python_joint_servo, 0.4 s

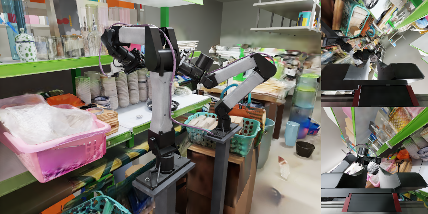R joints 29 48 19 56 -2 53, 256 -49 345, 76 46 46, 64 -35 -69, 33. L joints -10 89 93 -62 56 -74, 289 15 336, 14 -87 -47, 66 -27 70, 22. Camera -403 723 434, 62 -72 -29, -76 -65 0
right.servo_j([0.499, 0.831, 0.336, 0.982, -0.041, 0.917])
right.gripper.move(0.033)
left.servo_j([-0.174, 1.559, 1.624, -1.081, 0.986, -1.294])
left.gripper.move(0.022)

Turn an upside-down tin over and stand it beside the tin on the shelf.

right.servo_j([0.499, 0.826, 0.338, 0.981, -0.041, 0.917])
right.gripper.move(0.027)
left.servo_j([-0.177, 1.551, 1.630, -1.079, 0.989, -1.296])
left.gripper.move(0.026)
